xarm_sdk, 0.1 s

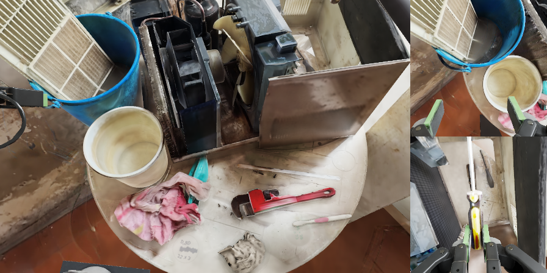R 666 -230 397, 13 2 -99, 9 -100 0, 20. L 352 368 400, 48 1 -88, 2 -100 0, 91. Camera 100 -28 844, 41 9 -91, 10 -99 -6
right.set_servo_cartesian([665.9, -229.5, 396.8, -179.7, -7.8, 4.9])
right.set_gripper_position(188)
left.set_servo_cartesian([351.9, 367.6, 399.9, 179.8, -28.9, 1.1])
left.set_gripper_position(850)

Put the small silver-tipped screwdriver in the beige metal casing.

right.set_servo_cartesian([715.1, -224.9, 321.7, -180.1, -3.1, 12.0])
right.set_gripper_position(0)
